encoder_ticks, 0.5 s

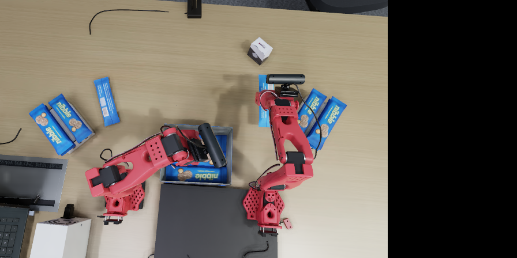R joints -2 9 14 35 -89, 282 -188 61, 51 1 -86, -1 100 1, 36. L joints 63 -8 -8 89 -115, 93 -2 145, 14 -25 -96, 99 1 14, 32. Camera 3 -3 700, 25 2 -97, 7 -100 0
2020,2155,2213,2452,1030,36,2763,1957,1959,3061,735,32

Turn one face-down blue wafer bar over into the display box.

1955,1960,2269,2441,921,29,2775,1755,2068,2996,860,43
